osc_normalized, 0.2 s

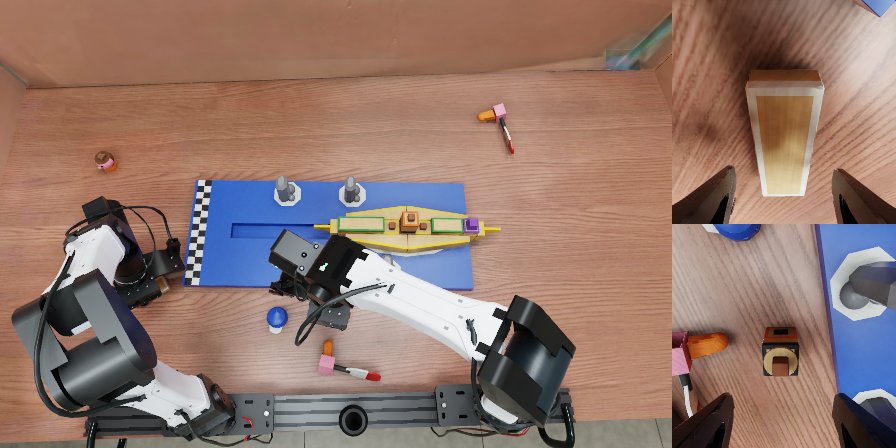R 184 34 115, 2 2 -100, 96 -26 1, 57. L 234 423 35, -15 22 -96, -87 -50 2, 57. Camera 32 32 909, 36 -1 -93, -4 -100 0

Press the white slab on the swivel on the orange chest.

[0.000, 0.000, 0.000, 0.000, 0.000, 0.000, -0.23, 0.005, -0.009, -0.008, -0.024, -0.016, 0.007, -0.22]
